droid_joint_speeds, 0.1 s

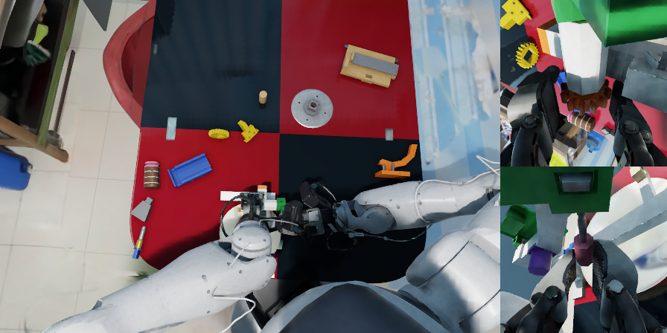R joints 81 17 -139 -115 -18 -25 -20, 227 -116 105, 49 85 -17, 51 -45 -74, 13. L joints -24 -88 32 -113 38 -1 -47, 323 -89 154, 39 -32 -86, -65 57 -50, 41. Camera 253 -33 994, 17 -14 -97, -64 -77 0

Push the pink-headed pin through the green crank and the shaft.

[0.30, 0.32, 0.01, 0.63, -0.41, -0.94, 0.08, 1.00, 0.00, 0.00, 0.00, 0.00, 0.00, 0.00, 0.00, 1.00]
